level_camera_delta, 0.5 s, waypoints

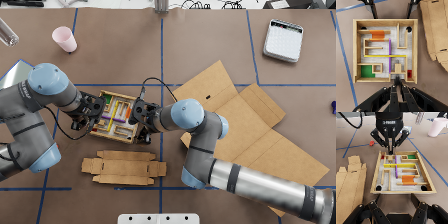R -101 782 230, -53 84 12, 22 0 97, 88. L -285 767 254, 0 100 -1, -23 -1 -97, 11. Camera 792, 1 94 35, 100 -1 0

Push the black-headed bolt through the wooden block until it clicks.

R500500500499499500500 L513501497501499500489
